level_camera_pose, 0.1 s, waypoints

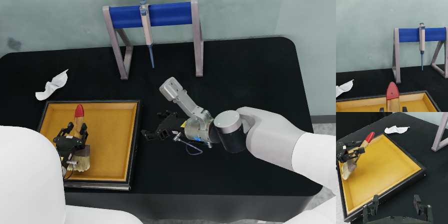R -143 735 403, -80 46 39, 53 23 82, 68. L -374 733 406, 16 21 96, 99 -1 -16, 36. Camera 875, -12 85 51, 99 14 0
R464684351420546539553523582068 L407683351516521596599499484036

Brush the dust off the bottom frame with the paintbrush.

R464684351420546539553523582069 L405686348520522595598499479000
